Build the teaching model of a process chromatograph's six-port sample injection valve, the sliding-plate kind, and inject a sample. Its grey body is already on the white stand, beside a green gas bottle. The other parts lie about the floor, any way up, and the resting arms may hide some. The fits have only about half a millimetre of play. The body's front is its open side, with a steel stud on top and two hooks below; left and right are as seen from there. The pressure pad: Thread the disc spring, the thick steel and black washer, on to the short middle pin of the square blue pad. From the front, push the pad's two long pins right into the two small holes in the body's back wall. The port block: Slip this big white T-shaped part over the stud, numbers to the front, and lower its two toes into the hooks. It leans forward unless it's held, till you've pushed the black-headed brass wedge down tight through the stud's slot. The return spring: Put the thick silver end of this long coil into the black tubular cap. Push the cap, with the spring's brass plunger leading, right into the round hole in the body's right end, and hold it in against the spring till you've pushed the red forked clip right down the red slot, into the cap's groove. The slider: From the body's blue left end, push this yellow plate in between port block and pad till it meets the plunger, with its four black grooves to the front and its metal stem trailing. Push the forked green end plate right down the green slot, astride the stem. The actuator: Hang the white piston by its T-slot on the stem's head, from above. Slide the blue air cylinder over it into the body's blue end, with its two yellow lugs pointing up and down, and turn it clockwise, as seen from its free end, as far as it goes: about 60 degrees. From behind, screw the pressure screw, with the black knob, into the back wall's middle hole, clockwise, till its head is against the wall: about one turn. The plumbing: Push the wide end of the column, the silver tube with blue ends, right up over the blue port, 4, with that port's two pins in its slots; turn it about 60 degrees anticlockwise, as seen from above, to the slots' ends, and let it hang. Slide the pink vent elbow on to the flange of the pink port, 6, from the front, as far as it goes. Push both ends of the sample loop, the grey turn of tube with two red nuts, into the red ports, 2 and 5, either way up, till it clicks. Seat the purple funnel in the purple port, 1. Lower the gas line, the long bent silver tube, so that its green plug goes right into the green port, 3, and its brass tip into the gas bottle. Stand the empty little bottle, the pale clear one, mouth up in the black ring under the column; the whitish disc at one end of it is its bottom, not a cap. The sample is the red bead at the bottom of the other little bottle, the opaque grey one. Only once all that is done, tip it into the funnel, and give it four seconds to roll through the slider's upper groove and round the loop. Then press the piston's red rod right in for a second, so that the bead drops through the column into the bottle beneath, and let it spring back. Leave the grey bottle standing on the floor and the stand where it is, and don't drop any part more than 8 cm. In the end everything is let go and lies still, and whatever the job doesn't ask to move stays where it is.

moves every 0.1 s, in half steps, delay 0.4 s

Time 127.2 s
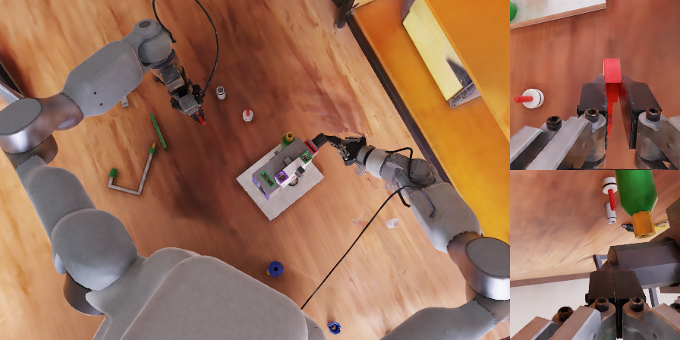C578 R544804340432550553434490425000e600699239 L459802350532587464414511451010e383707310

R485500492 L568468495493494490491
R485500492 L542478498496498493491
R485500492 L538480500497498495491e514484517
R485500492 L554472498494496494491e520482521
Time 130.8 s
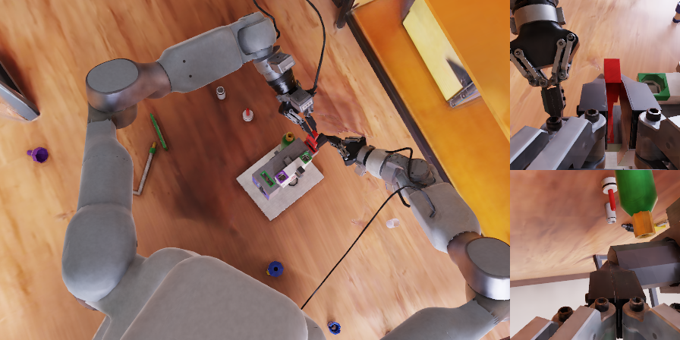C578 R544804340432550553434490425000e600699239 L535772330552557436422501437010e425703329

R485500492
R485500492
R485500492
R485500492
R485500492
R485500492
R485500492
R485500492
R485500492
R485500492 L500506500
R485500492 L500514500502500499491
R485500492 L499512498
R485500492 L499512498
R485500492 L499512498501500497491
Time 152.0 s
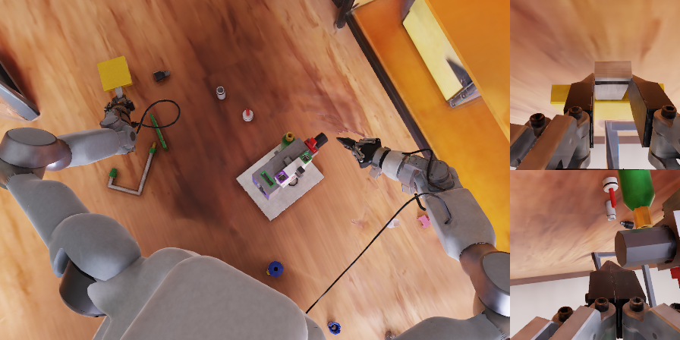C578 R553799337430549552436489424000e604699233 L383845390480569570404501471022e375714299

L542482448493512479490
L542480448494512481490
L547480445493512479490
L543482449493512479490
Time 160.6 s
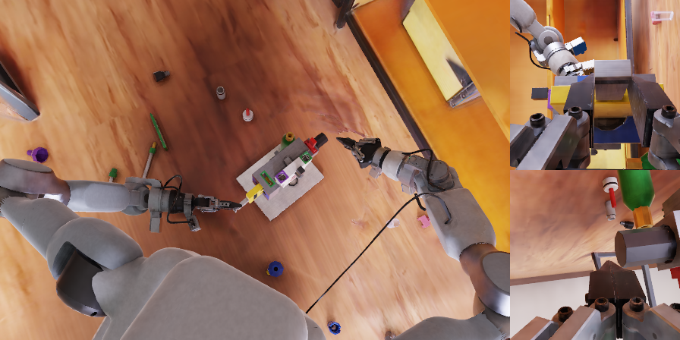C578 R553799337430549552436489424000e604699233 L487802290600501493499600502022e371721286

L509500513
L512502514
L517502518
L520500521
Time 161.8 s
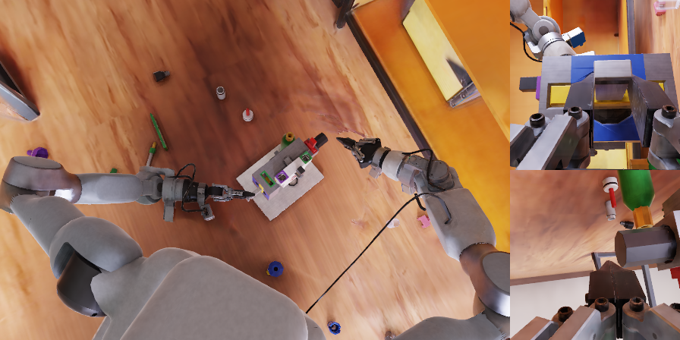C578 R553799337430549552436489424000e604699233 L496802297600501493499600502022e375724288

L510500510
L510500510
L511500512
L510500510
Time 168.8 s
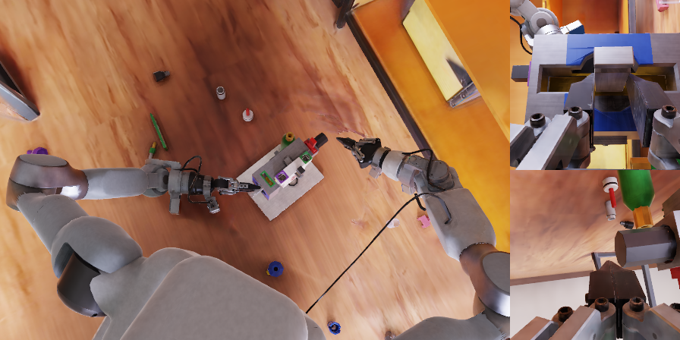C578 R553799337430549552436489424000e604699233 L500802302600500492500600500022e377726290

L508500507
L507500505
L507500505
L507500505
L507500505
L507500505
L507500505
L507500505
L507500505
L507500505
L507500505
L507500505
L507500505
L505500504
L505500504501502502490
L504500503
L502500504499504503490
hold
L504500503
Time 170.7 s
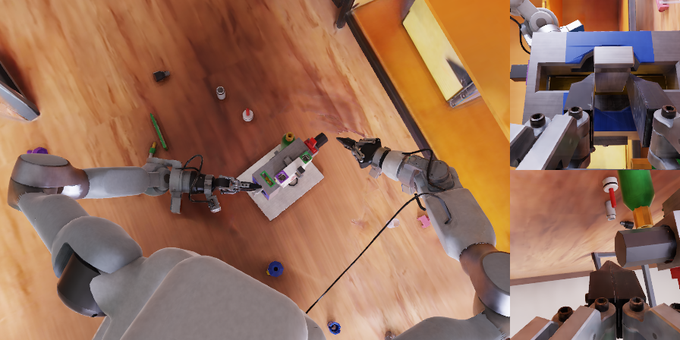C578 R553799337430549552436489424000e604699233 L500802302600501491499600500022e378726290

L506500506
L506502506
L506502506
L505502504
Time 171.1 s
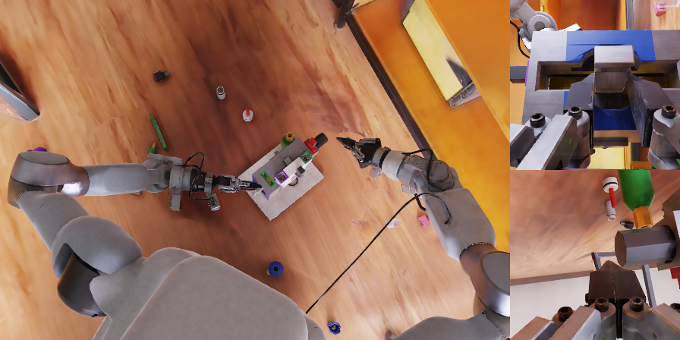C578 R553799337430549552436489424000e604699233 L501802303599502489498600500022e378726291

L505500504
L505500504
L504500503
L502500504
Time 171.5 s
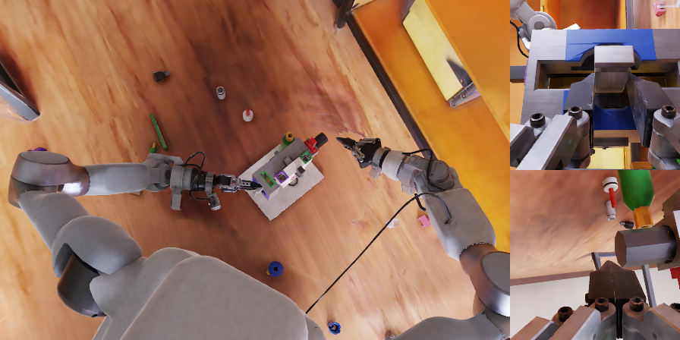C578 R553799337430549552436489424000e604699233 L501802303599502489498600500022e378726291

L502500504
L504500503
L502500504
L502500504
L504500503
L502500504
L502500504
L502500504500500500508
L502500504
L502500504
L502500504
L502500504
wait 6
L501500502500500500514
L500500500500500500508
L496500502
L495500507
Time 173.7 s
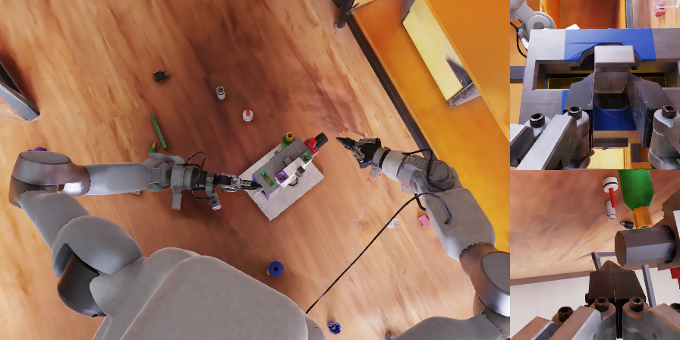C578 R553799337430549552436489424000e604699233 L501802303599502489498600500022e379726291

L494500506
L494500506
L494500506
L494500506
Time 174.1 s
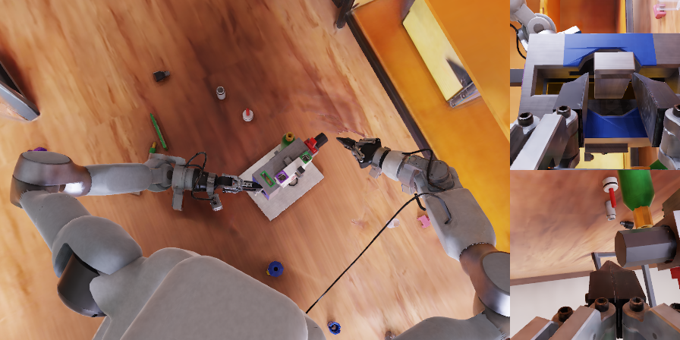C578 R553799337430549552436489424000e604699233 L502802302599502488498600500031e379726291

L494500506
L496500505
L496500505
L497500504
L497500504
L497500504
L497500504
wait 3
L488500491
L476500481
L468500467
L470498462
L476500465
L488486474
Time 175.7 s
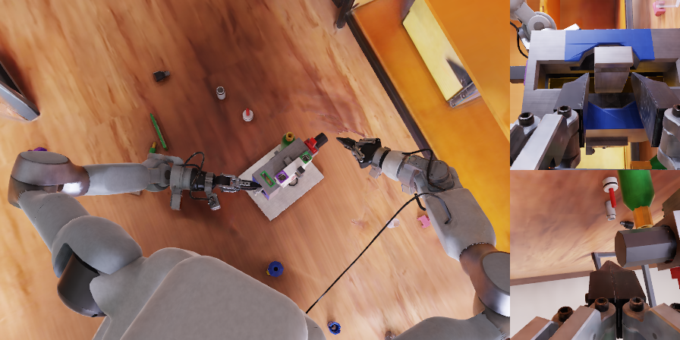C578 R553799337430549552436489424000e604699233 L500802303599502489498600501030e378725291

L497472481
L504478491
L511490496
L512496498
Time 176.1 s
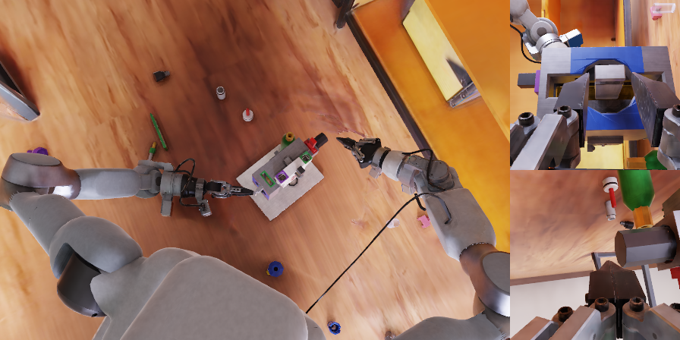C578 R553799337430549552436489424000e604699233 L494802298599502489498600501030e374723290

L513496500
L512498500
L512498500
L510498501
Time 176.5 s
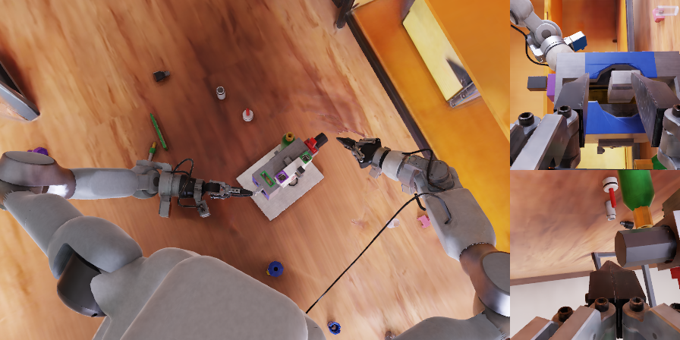C578 R553799337430549552436489424000e604699233 L494799298599503489498600501030e373720290

L510498501
L510496501
L509496500
L507496501
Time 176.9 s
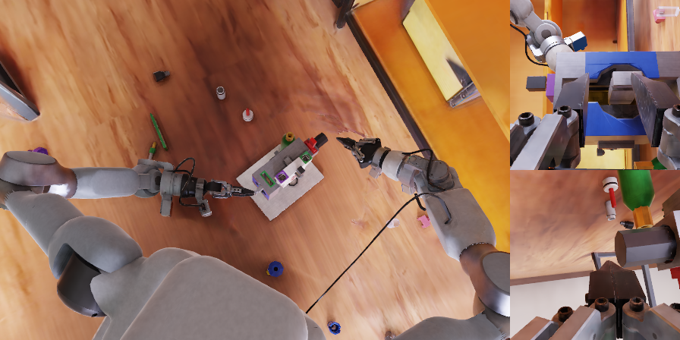C578 R553799337430549552436489424000e604699232 L495799298599502489498600500030e373721290

L507496501
L507496501
L509496500
L509496500
L507496501
L507496501
L507496501
L507496501
R491510480487508500540 L504498498
R483518457475516500540 L501498497
R472518445470518500540 L498498496
R468518445470520503540 L494498494
R468516445470520503528 L477498492
R469518444469518501516 L461498492
R470514450473516501505 L442508498499498507500
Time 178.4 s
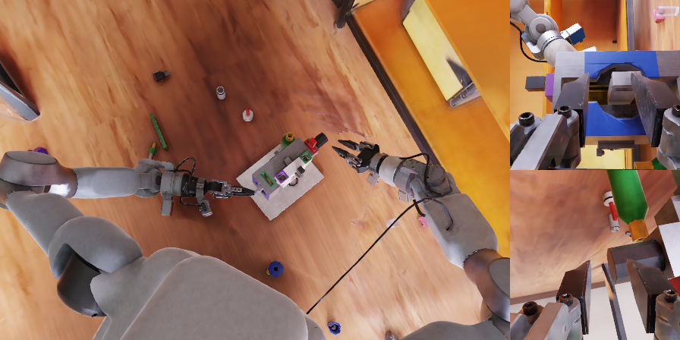C578 R552802332435556552429481432034e606697229 L495799298599503488497600500030e373721290

R473512455476516502500 L430516506500496513500
R482512462480512502500e504486498 L439512506500496512500
R481514460478514501500e501486502 L456520511502490520500
R479520452472518499500 L461530517504484528500
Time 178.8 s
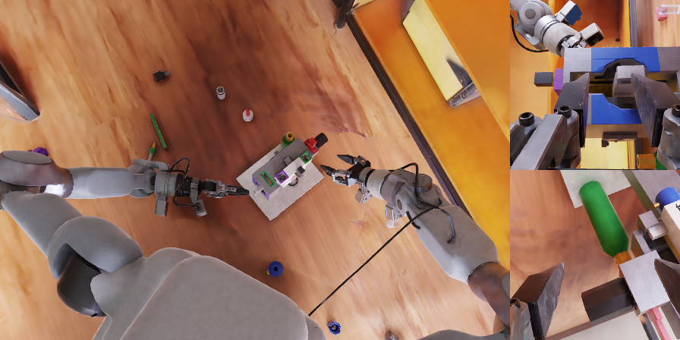C578 R547807321442567547420467450067e609693224 L490798299599502490498600501030e371718290

R469518444470518500500 L460528515505484529500
R472520445469520501500 L462528514505484529500
R471518447469520501500 L463528516503484530500
R472518449470518500500 L465528515504484532500
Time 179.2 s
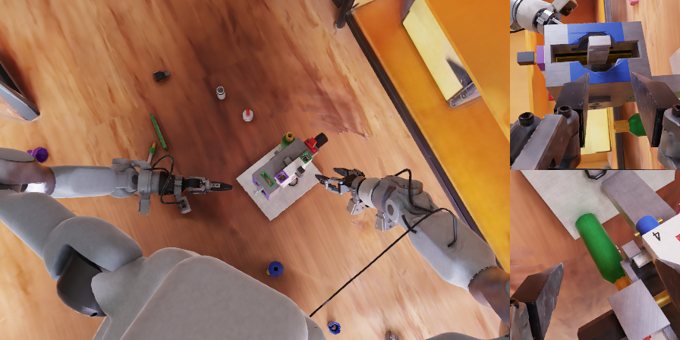C578 R544810313448574542415459467068e610691223 L478803303599516497484599503030e366710289

R471518447470518500500 L466526516506484531500
R471520447470520500500 L465526515505482529500
R470520448470518500500 L465528515503482530500
R469520447469518501500e492504523 L466528512503484530500
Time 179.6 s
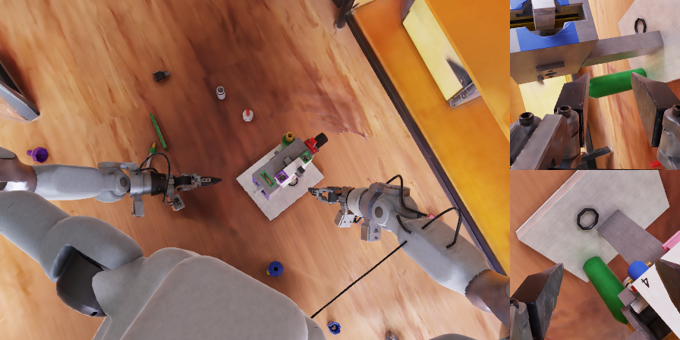C578 R540815302454583531412454491068e610691222 L469810310592539512461592503030e361700289

R471518447469520501500e492504523 L466526516505484529500
R476520447470518500500 L464528517505484529500
R477522449470518500500 L466528516505482529500
R475524445470520500500 L467528518505482529500
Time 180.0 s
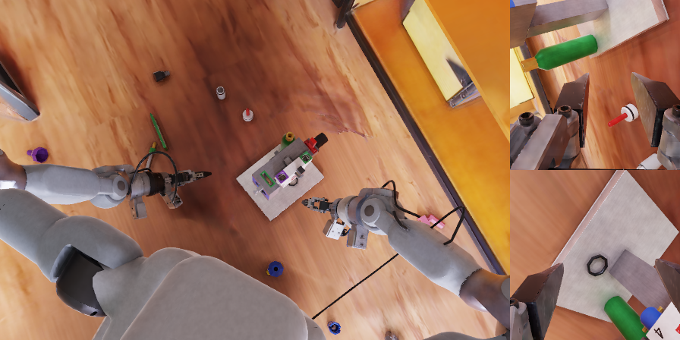C578 R535819291458589519412455516068e609693223 L460817316577558526440580500030e360693289

R477522449470520498500 L471526518504484528500
R476522447470520498500 L471526522505484529500
R478522451470520500500 L470528523505484529500
R478524448470520500500 L473526522506484528500e508544489
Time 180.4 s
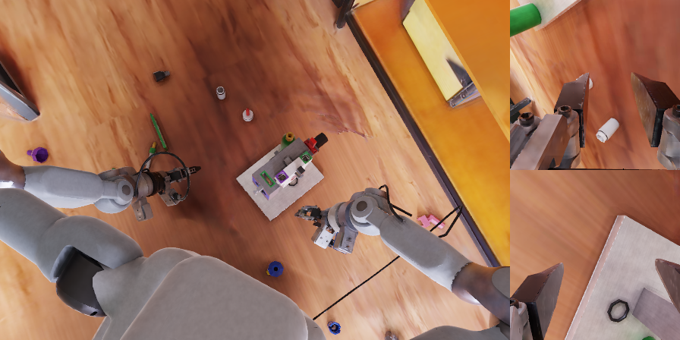C578 R530823280459591504417460538068e607695227 L450824322557573538423563494030e359692289

R479524450470520498500e484516525 L470528523507482530500e509552488
R478524446468520499500e484518525 L468530520505482529500
R480524447470520498500 L464532522505482529500
R482526446470520498500 L463530529507482530500
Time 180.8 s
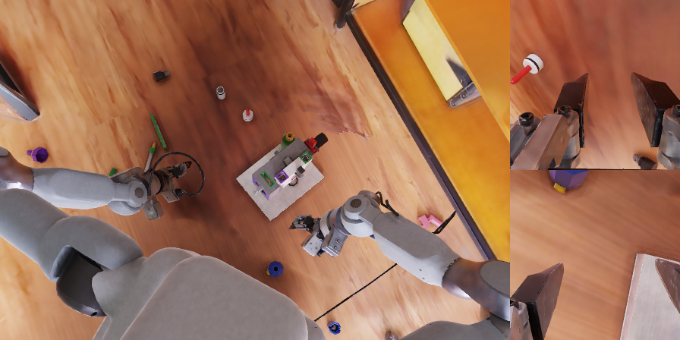C578 R526827269458590490424472559068e605698230 L442830328533581548412544485030e361697289

R487516468482510501500 L482520512502492517500
R490514473486508499500 L486518512501492515500e510540481
R488514470481512499500 L472522515503490521500e516550475
R485514467482512501500 L478524510502488517500
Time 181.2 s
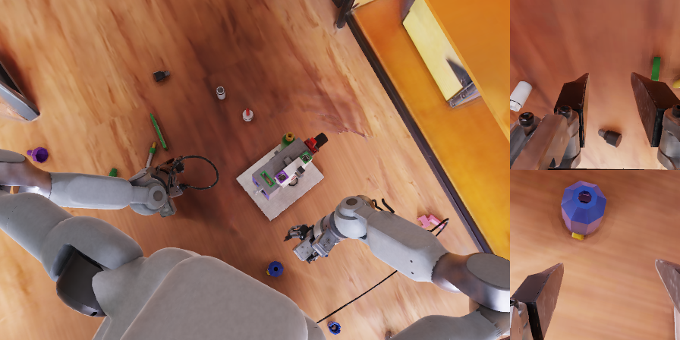C578 R521831258456587477435487575068e602702233 L433836334506584554407524474030e364708288

R494510481488508500500 L483514507501494511500
R498504492 L490510507502496508500
L486510508503496510500e510530481
L489512504501496511500e511534474
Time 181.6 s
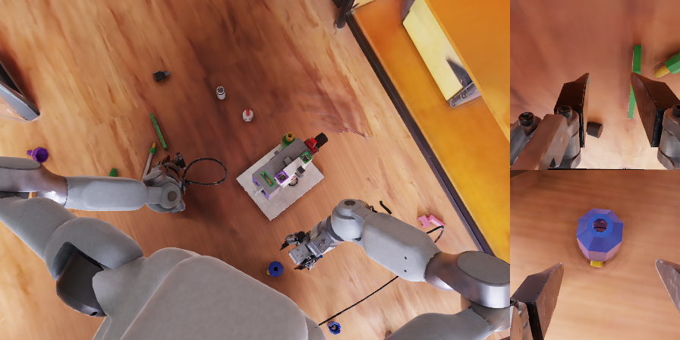C578 R518834252453583469442497581068e601706234 L429840337491582556406512467030e368717286

L487512500500494509500
L489510504500496509500
L489510504500496509500
L492510507502496508500e512528480
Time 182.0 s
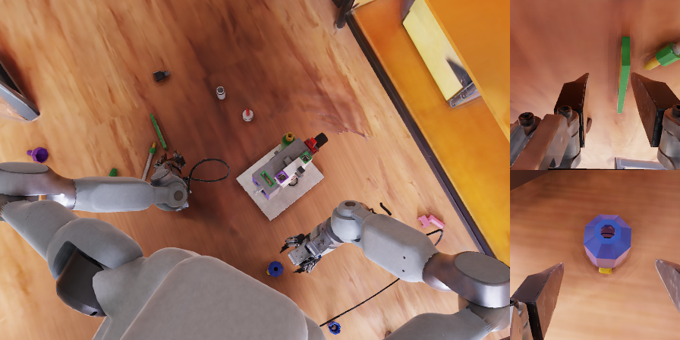C578 R518835250453582468444500583068e600707234 L426841339483580557407506463030e371722285

L496508502e506524474
L494506494
L495502496
L498502496
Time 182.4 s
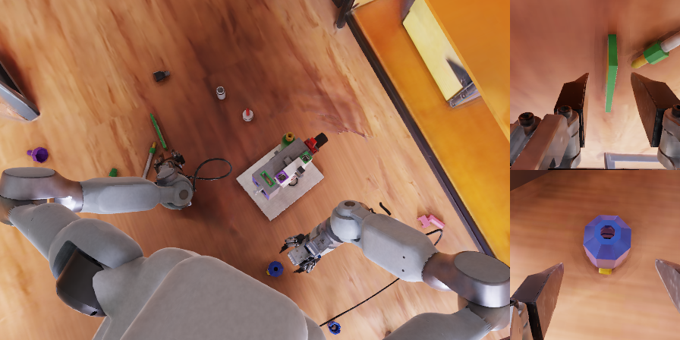C578 R518835250453582467444500583068e600707234 L424843341476578557408501460030e373727283

L500502496
L500502496
L500502496
L500502496
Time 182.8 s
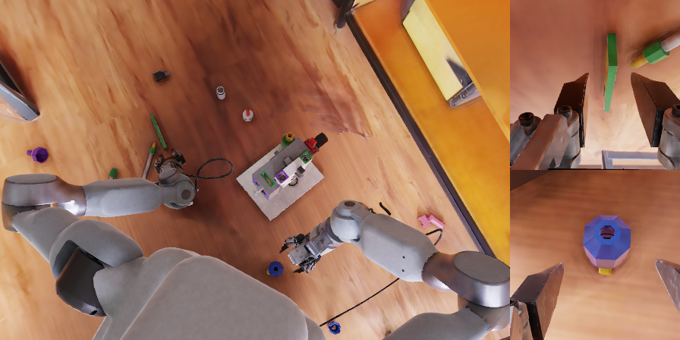C578 R518835250453582467444500583068e600707234 L423844341474578557409500459030e374729280

L500502496
L500502496
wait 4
R486522492500508500500 L493520513
R475540484500516500500 L486536524503500501500
R472542474501516502500 L479536528
R483532482501512502500 L483526523e510520481
R490526485500506500500 L488520520e507520480
R491524491 L488518516
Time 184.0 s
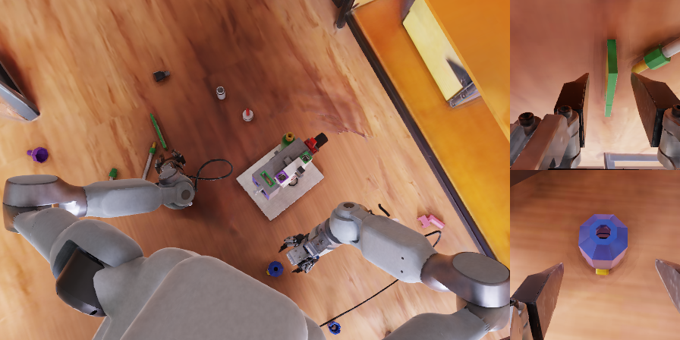C578 R516837250452582470447500585068e600709234 L423846342475578557408500460030e374730279

R489520492 L489516517
R492516493 L492512515
R494514494 L496510514
R495512496 L497506511e504512486
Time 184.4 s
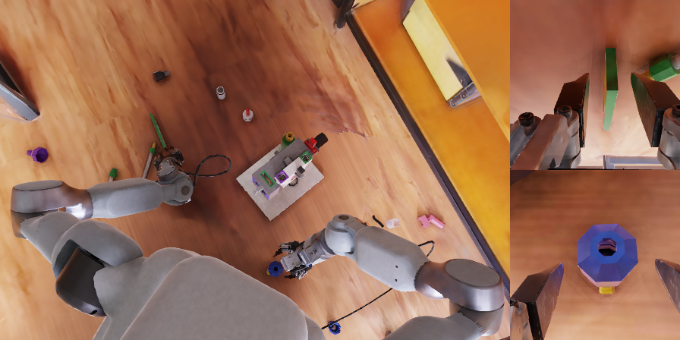C578 R512844246449582473453500588068e598714231 L420852345474577558409500460030e377734277

R495512496 L497506511e505512484
R494512494 L494510510
R494512494 L494508510
R498508496500500500460 L497504506502500499471
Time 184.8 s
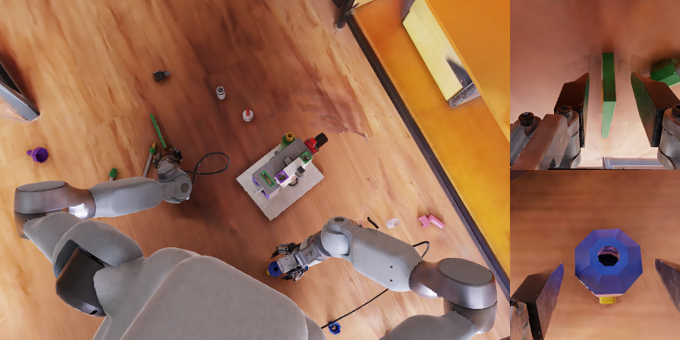C578 R510847245449582473453500588068e597716232 L419854348474577558409500460030e378735276

R500504500500502500460 L501498506502500499471
R500500500500500500460 L500498504500500500482
R500500500500500500460 L500498504500500500494
R500500500500500500460 L500498504500498500493
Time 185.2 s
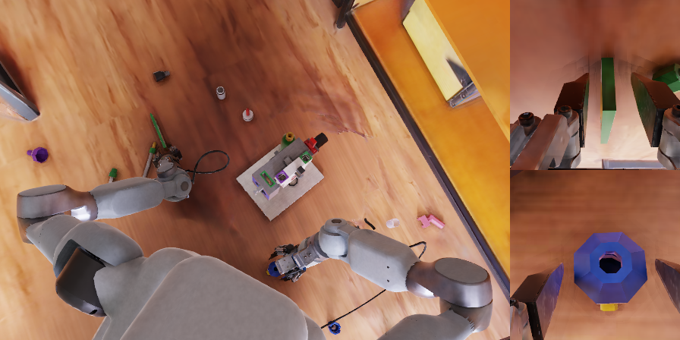C578 R509849245449582473453500588062e596718232 L418856348474577558409500459025e378737274

R500500500500500500460 L500498504500498500493
L500498504
L500498504
L500498504
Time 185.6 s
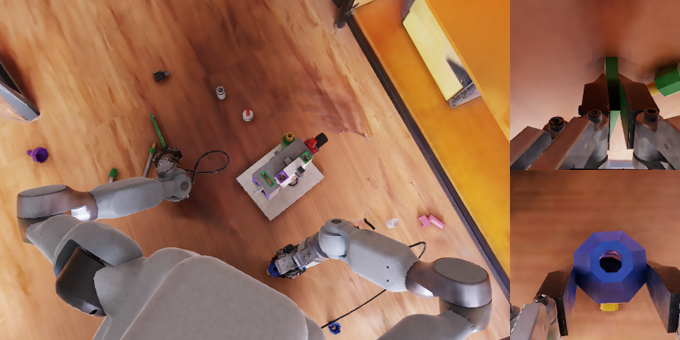C578 R509849245449582473453500589046e595718232 L418856349474577558409500460008e379737274

hold
hold
hold
hold
R500490500 L498488501
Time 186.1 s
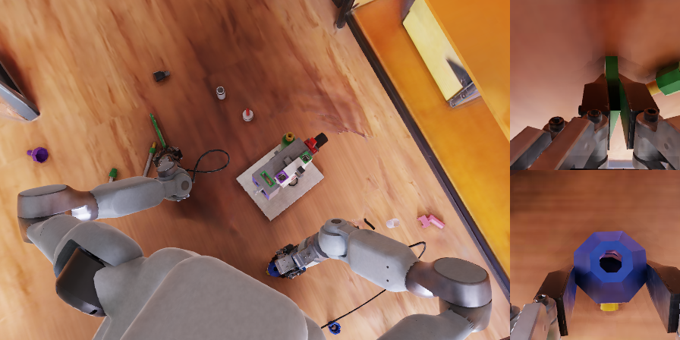C578 R509849245449582473453500589046e595718232 L419856349474577558409500459008e379737275

R500480500 L500478500
R500476500500492500490 L502454495498500496493
R500478500500482500490 L504436482495500491493
R496478502500480500490 L505432484495500491493
R496488505501474502490 L513444466489500483493
R496496502501466502490 L519452447481498474493e446434488
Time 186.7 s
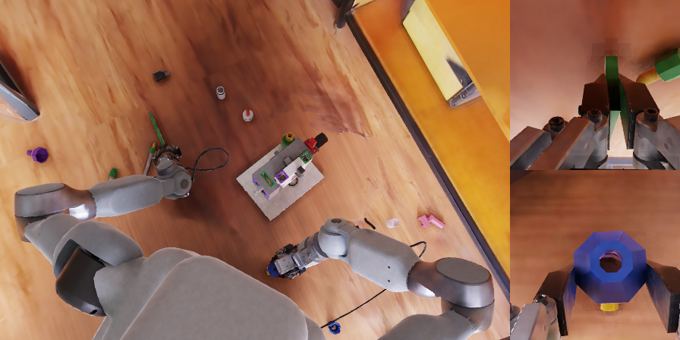C578 R509847245450582473453500588046e596717232 L418853349474578557409500458008e377735275

R498500505502476499490 L509464463488500482493e461452487
R499502507502476499490 L519462467489500481493
R501502502500468500490 L530458454483498473493
R498500505500478500490 L521464472489500483493
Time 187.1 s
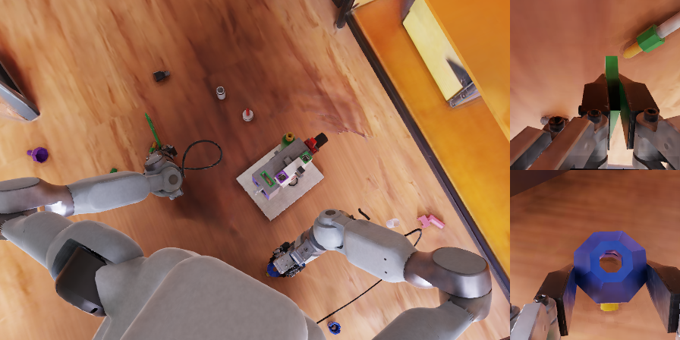C578 R508843244454582464438500579046e594715238 L419841343480584551410506456008e368724276

R501502506501480497490 L529462478490502482493
R504504503501472497490 L541458466485502476493
R496500505501476502490 L531458478489502481493
R502512504500488500490 L539458479490502482493
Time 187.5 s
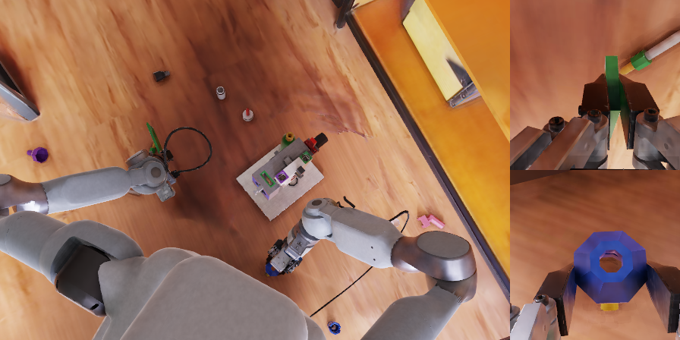C578 R507843245462582457424499565046e588716246 L422834336493591542413515454008e360712275

R507522501 L546454475487502480493
R502524499 L550448479489504479493
R501516497 L545448482489504481493
R499510498 L548448479488504482493
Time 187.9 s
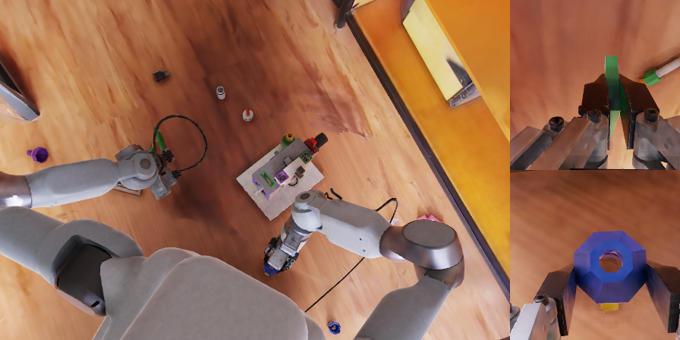C578 R507844246469582452415499553046e583716251 L429827331506594533415523452008e357701278

R497506499 L549446480487506484493
R497504499e503516485 L532464487493504490493
R500504500e504516482 L528462489493504492493
R500504500 L537452480487504489493
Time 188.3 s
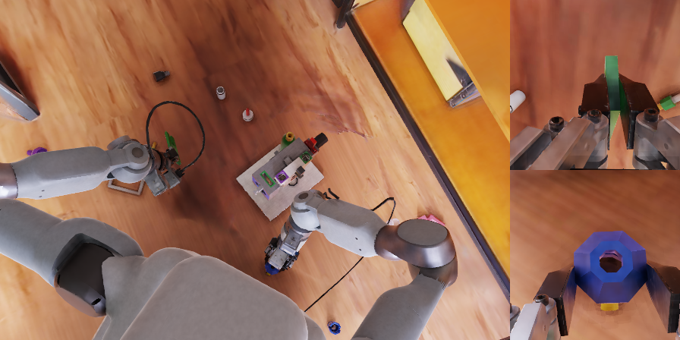C578 R508848246470582451415500552046e581718251 L438817326521595524419530450008e355690282

R501506502 L546442484487506489493
R502504499 L528464489493504495493
L526460488493504495493
L531446481485504494493
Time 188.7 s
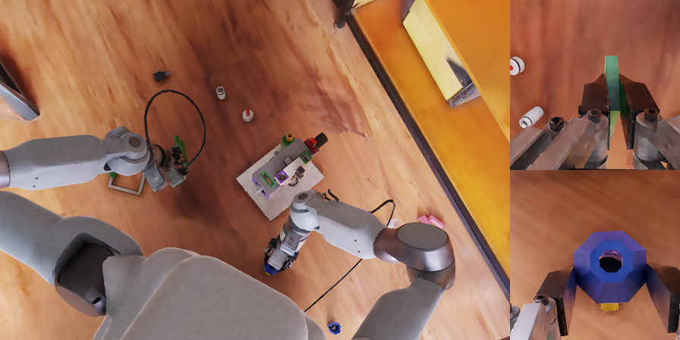C578 R507848246470582451415500552046e581720250 L446808323529594515420533449008e356681287

Re504512486 L538434486485506494493
Re503512485 L525458491492504498493
L522458490490504499493
L526446477481504499493
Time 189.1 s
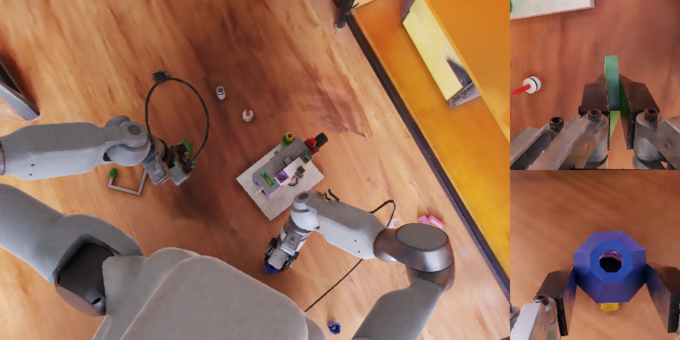C578 R507849246470582451415500552046e581721249 L452799320534594506421532448008e358673290

L534434484482504496493
L525458491491502496493e500500500
L526460493491502496493e497518495
L530448477481502494493
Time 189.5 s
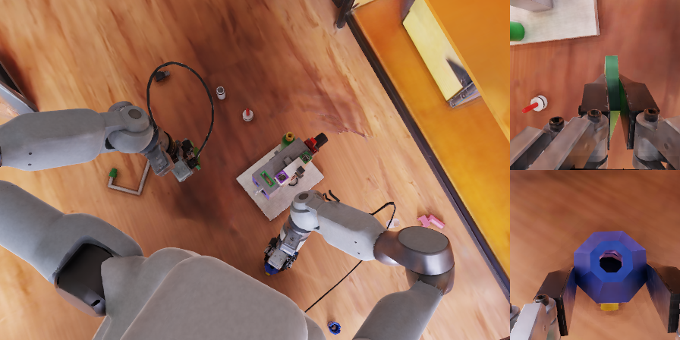C578 R507849246470582451415500552046e581722248 L457789316535593495420527447008e359669292

Re502510487 L551432472475502491493
Re502512487 L534456495489502492493e538400552
L536462499491500491493e554330573
L534454486482500492493e562306580
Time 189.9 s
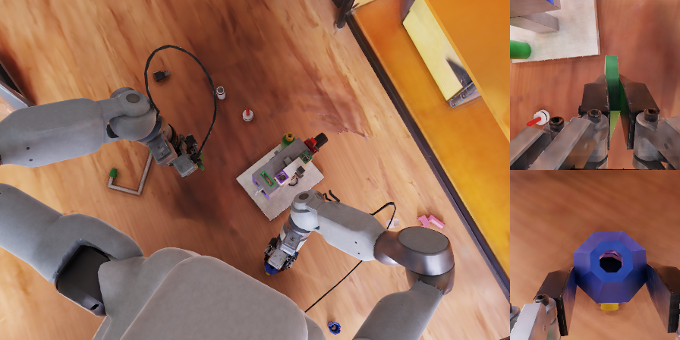C578 R507849246470582451415500552046e581722247 L461780312536592484420523445008e358673290

L547440481475498488493e570306583
L535450490481498490493e565312574
L547450490478500489493e583300585
L560446488475500488493e597294595
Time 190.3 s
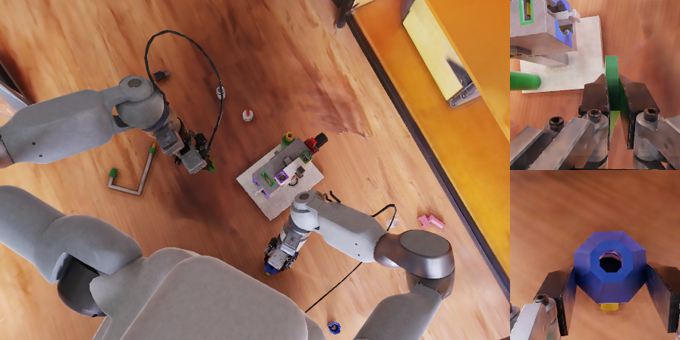C578 R507849246470582451415500552046e582723246 L469771308541588474420520444008e359682291

L569442490473500488493e611292599
L547458499480498493493e600300582
Re501510490 L549466507480496497493e618304586
Re500510488 L553470517478494501493e630324584
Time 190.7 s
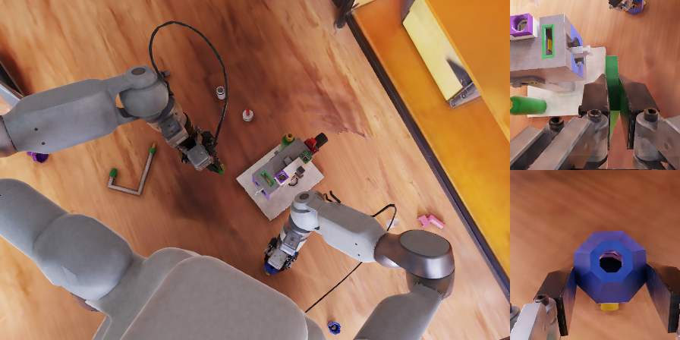C578 R507849246470582451415500552046e582724246 L476764305546581464421519442008e362677297

L548478529478492505493e621368568
L524498535492494507493e568444533
L525508509490498503493
L532508501489498504493
